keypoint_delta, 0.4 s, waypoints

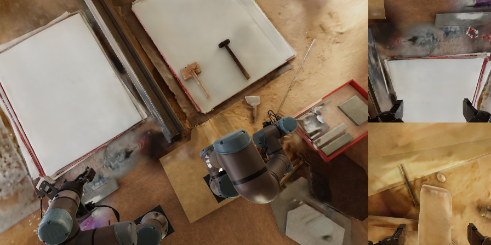R 468 1303 156, 1 100 -6, -19 6 98, 87. L -407 890 -40, -25 88 41, -86 -1 -52, 87. Camera 1408, 0 98 18, 100 0 0

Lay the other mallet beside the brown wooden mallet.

R500581497499501495500501504
